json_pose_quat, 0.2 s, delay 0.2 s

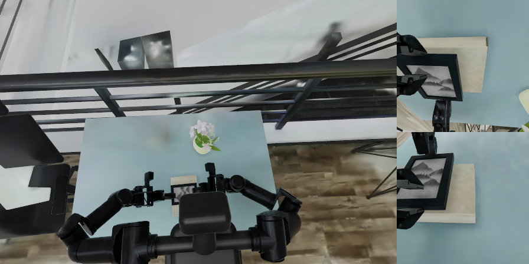R 234 18 81, -1 59 -81, 3 -81 -59, 32. L 214 161 83, 3 -70 -72, 3 -72 70, 32. Camera 56 7 1416, 37 -2 -93, -7 -100 -1
{"right": {"position": [0.234, 0.018, 0.081], "rotation": [0.308, -0.951, -0.016, 0.002], "gripper": 0.032}, "left": {"position": [0.214, 0.161, 0.083], "rotation": [0.377, 0.926, 0.017, 0.009], "gripper": 0.032}}

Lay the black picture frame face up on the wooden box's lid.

{"right": {"position": [0.230, 0.033, 0.075], "rotation": [0.323, -0.946, -0.013, 0.006], "gripper": 0.030}, "left": {"position": [0.214, 0.156, 0.076], "rotation": [0.390, 0.921, 0.011, 0.005], "gripper": 0.030}}
